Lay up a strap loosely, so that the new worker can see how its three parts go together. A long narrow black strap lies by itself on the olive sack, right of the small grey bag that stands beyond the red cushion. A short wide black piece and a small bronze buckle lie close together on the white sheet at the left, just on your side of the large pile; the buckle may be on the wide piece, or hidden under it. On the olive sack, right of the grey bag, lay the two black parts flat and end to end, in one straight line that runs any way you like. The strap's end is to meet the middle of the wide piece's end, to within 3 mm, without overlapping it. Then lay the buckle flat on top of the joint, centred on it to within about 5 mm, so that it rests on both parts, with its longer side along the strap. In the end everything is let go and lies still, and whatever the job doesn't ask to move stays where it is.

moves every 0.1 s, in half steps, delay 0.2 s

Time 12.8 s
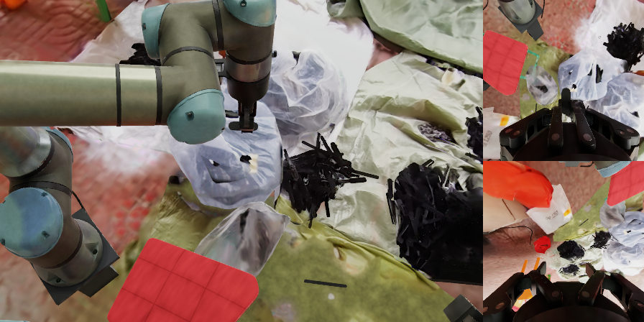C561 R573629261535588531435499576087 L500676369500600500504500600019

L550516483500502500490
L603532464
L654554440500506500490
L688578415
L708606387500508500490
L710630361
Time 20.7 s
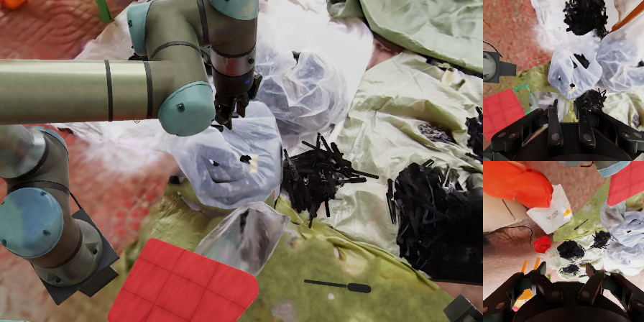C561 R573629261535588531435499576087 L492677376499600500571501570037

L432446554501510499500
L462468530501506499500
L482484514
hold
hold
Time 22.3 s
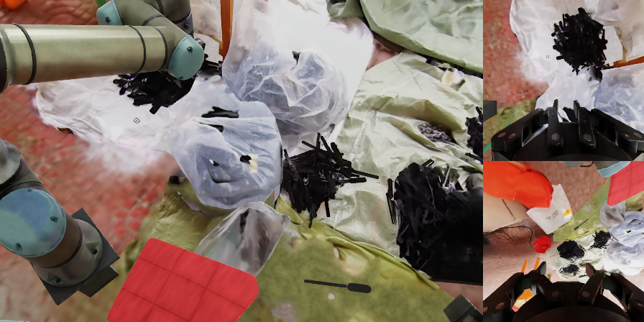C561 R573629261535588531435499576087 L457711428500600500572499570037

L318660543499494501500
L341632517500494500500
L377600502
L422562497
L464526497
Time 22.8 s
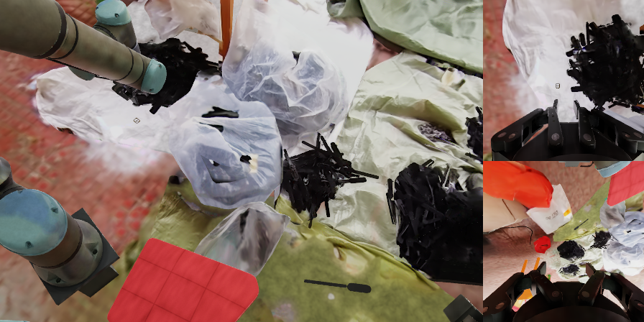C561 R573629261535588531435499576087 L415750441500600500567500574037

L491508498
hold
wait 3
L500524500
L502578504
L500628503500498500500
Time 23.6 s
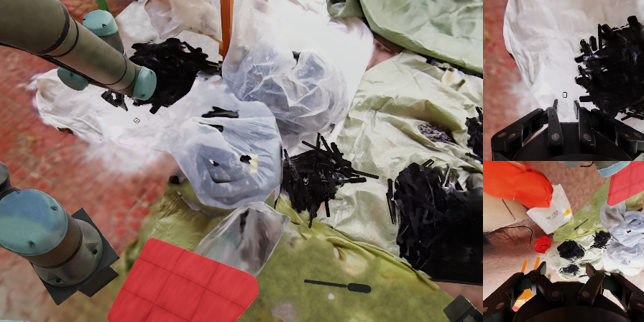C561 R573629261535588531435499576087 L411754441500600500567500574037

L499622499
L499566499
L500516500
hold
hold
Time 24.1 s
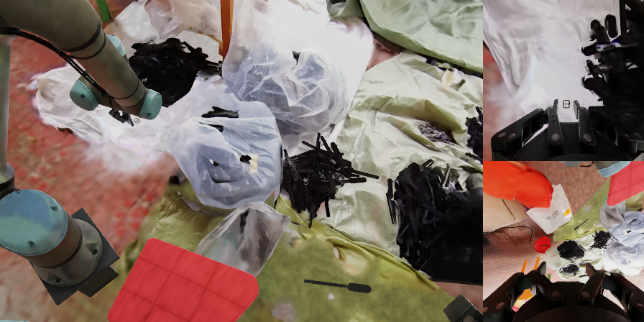C561 R573629261535588531435499576087 L411773440500600500566500575037

hold
L499500501
L499502501
L499504501
L499506501
L499506501
L499506501
L500504500
L500504500
hold
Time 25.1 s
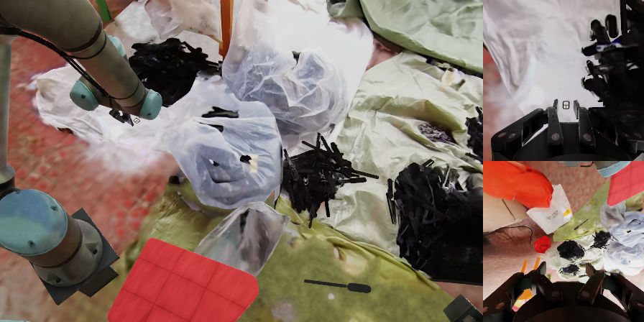C561 R573629261535588531435499576087 L411774441500600500566500575037

L500504500
hold
hold
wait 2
L499500501500500500464
L499500501500500500464
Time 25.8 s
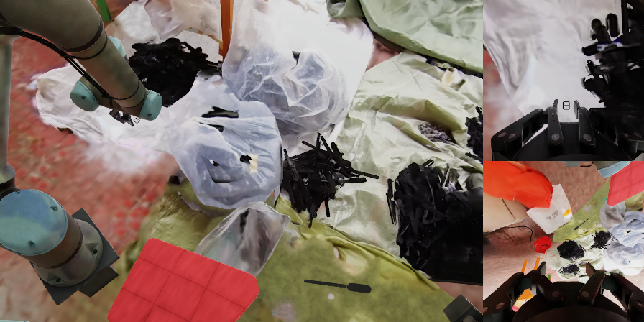C561 R573629261535588531435499576087 L411774441500600500566500575037

L500500500500500500464
L500500500500500500479
L500500500500500500486
L500500500500500500486
L500490500500500500485
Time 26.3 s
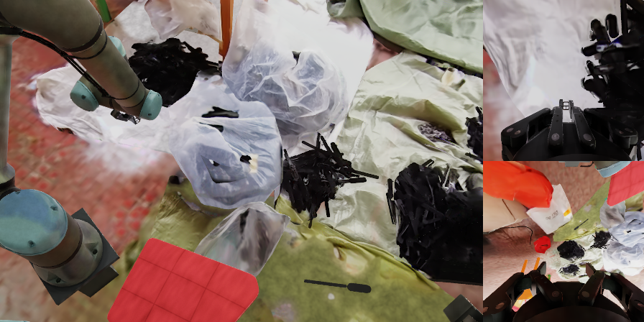C561 R573629261535588531435499576087 L411774441500600500566500575015

L501478499
L500450500
L500432500
L503404500500496500490
L503390497500492500490
L515376489500490500490
L524378479500490500490
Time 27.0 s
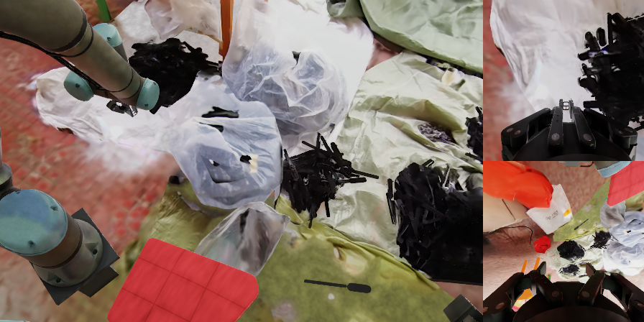C561 R573629261535588531435499576087 L411758441500600500565500576015

L546388461500488500490
L557400452500486500490
L572414439500486500490
L578424435500486500490
L583430430501484499490
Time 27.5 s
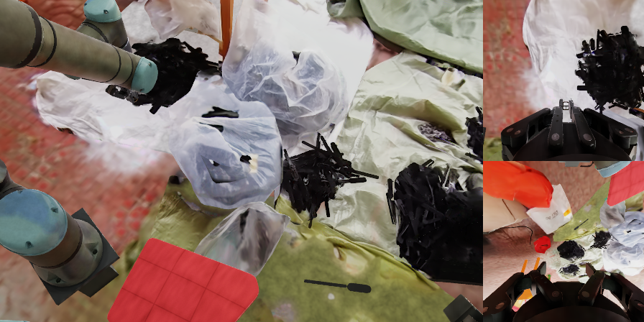C561 R573629261535588531435499576087 L419736434500600500558501581015

L583432430501484499490
L583432430501482499490
L583432430500484500490
L583432430500482500490
L582432428500484500490
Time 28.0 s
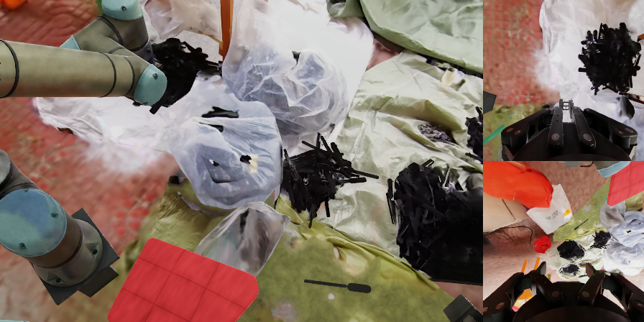C561 R573629261535588531435499576087 L438720418500600500547500588015

L582430431500482500490
L583430432500484500490
L585430431500484500490
L585430431501484499490
L583430430501484499490
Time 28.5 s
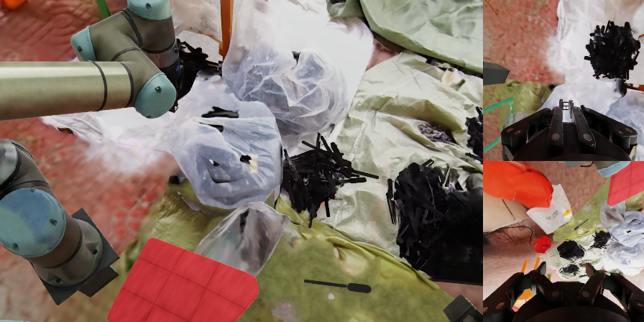C561 R573629261535588531435499576087 L458704401499600500534501594015

L583430430501484499490
L583430430500486500490
L585430431500486500490
L583430432500486500490
L583432430501486499490
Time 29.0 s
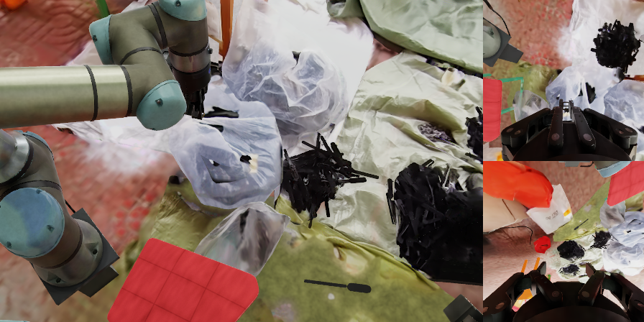C561 R573629261535588531435499576087 L476689385499600500523500597015

L573438437501488499490
L565444443500490500490
L537466469
L516486485
hold
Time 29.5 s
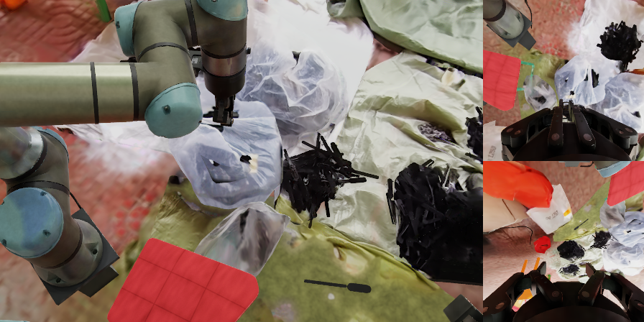C561 R573629261535588531435499576087 L491677373499600500515500599015

hold
L513504498
L550516486
L605534465
L656556439
L688582409
L707608380
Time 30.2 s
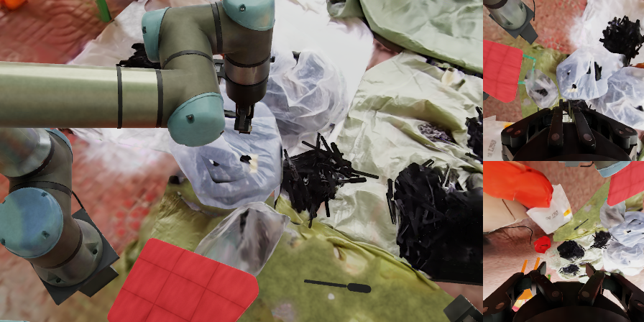C561 R573629261535588531435499576087 L503680368499600500514500599015

L708632351500498500490
L696650332
L670662319
L639662321
L606648336
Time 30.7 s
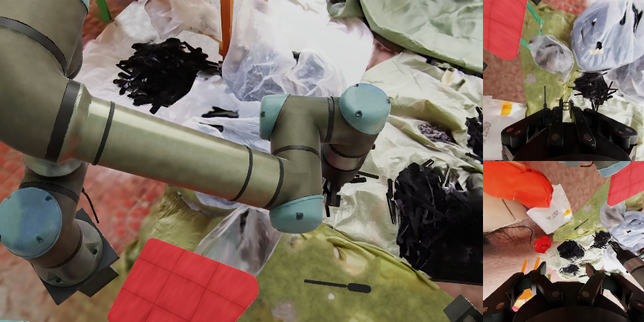C561 R573629261535588531435499576087 L551711334499600500513500599015

L572620371
L541578416
L517536461
L505508488
hold
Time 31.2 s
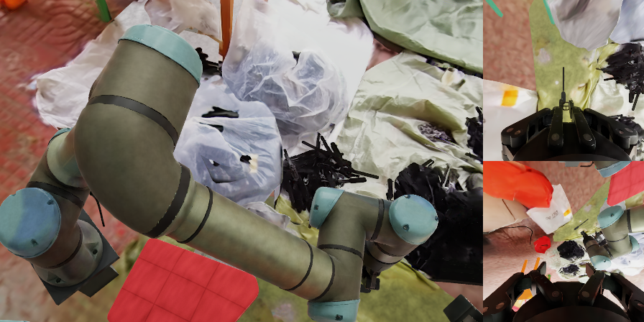C561 R573629261535588531435499576087 L566734309499600500513500599015

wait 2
L507546498
L511650497
L506744500
L492732503500498500490
L487628505
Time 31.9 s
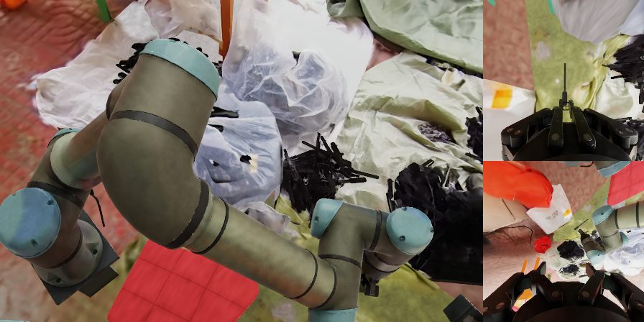C561 R573629261535588531435499576087 L568749308500600500513500599015

L492538503
L496502502
hold
hold
hold
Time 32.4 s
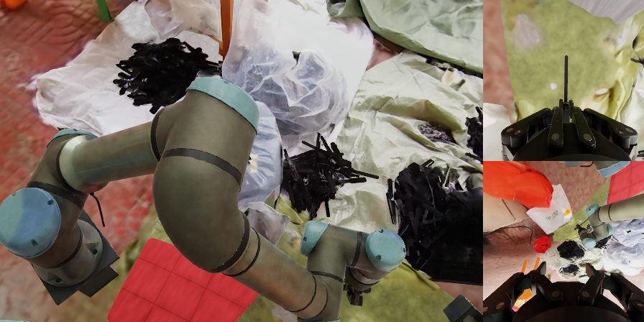C561 R573629261535588531435499576087 L567772308500600500512500599015

hold
L500502500
L500504500
L500506500
L499506499
L499506499
L499506499
L499508499
L500506500
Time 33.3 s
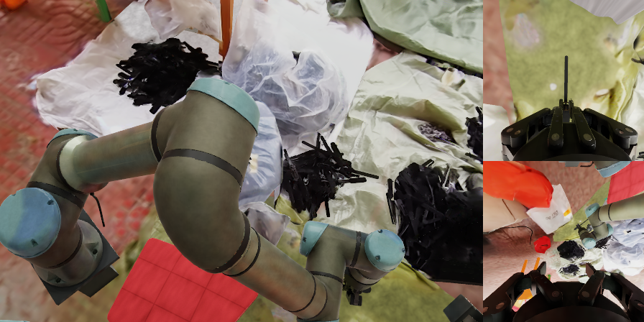C561 R573629261535588531435499576087 L567772308500600500512500599015

L500506500
L500504500
L500504500
hold
hold
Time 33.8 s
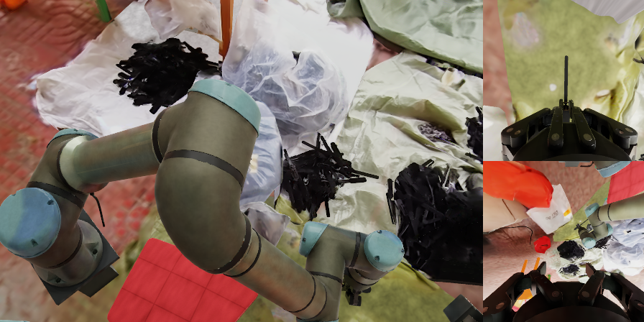C561 R573629261535588531435499576087 L567773308500600500512500599015

hold
L501500499500500500521
L501500499500500500521
L500500500500500500521
L499500499500500500513
L499492499
L499486499
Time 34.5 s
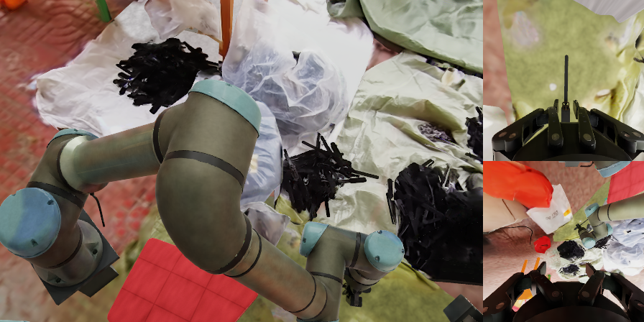C561 R573629261535588531435499576087 L567773308500600500512500599036

L500466500
L500450500
L500430500
L500420500
L500422500
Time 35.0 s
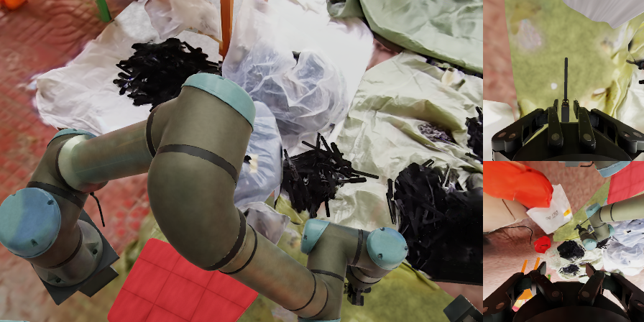C561 R573629261535588531435499576087 L567768308500600500512500599036

L500428500
L500458500
L500480500
hold
hold
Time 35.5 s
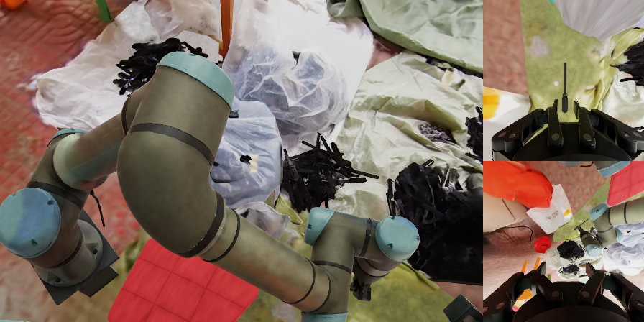C561 R573629261535588531435499576087 L567754308500600500512500599036

hold
hold
hold
hold
hold
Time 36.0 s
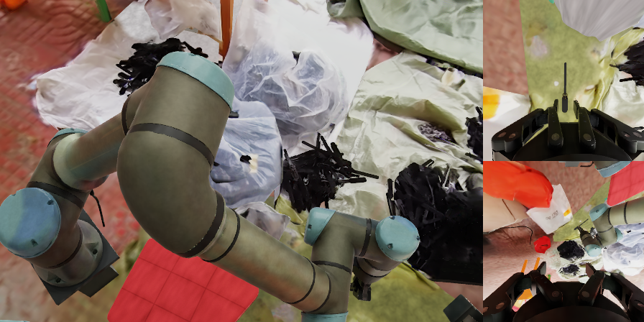C561 R573629261535588531435499576087 L567754308500600500512500599036

hold
hold
hold
hold
hold
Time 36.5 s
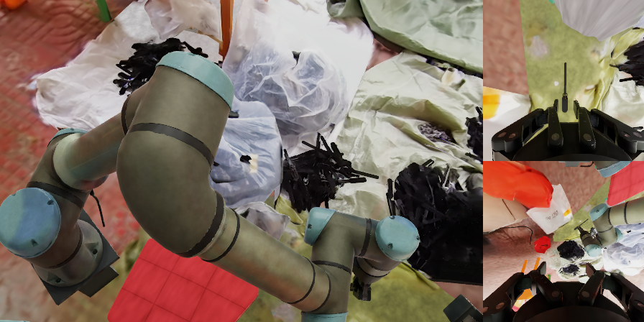C561 R573629261535588531435499576087 L567754308500600500512500599036

done
